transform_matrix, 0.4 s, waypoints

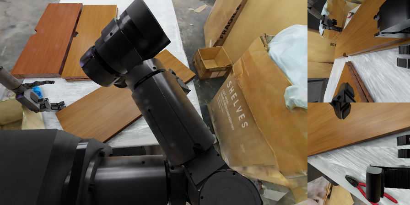R 400 -406 112, -8 59 -80, 22 80 56, 124, tips -62 -29 152, -102 -168 146, -79 -191 142, -6 -90 63. L 419 231 109, 62 -75 -23, -55 -21 -81, 122, tips -61 50 146, -92 187 128, -69 212 122, -11 105 32. Camera 27 -297 758, 44 -4 -90, -4 -100 2
right matrix: -0.972 0.220 -0.084 0.400 0.130 0.798 0.589 -0.406 0.197 0.562 -0.804 0.112; gripper: 0.124; thumb: -0.062 -0.029 0.152; index: -0.102 -0.168 0.146; middle: -0.079 -0.191 0.142; ring: -0.006 -0.090 0.063
left matrix: -0.557 -0.553 0.619 0.419 -0.624 -0.213 -0.752 0.231 0.548 -0.806 -0.226 0.109; gripper: 0.122; thumb: -0.061 0.050 0.146; index: -0.092 0.187 0.128; middle: -0.069 0.212 0.122; ring: -0.011 0.105 0.032

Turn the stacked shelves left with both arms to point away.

right matrix: -0.973 0.215 -0.083 0.403 0.126 0.797 0.591 -0.404 0.193 0.564 -0.803 0.096
left gripper: 0.124; thumb: -0.061 0.051 0.146
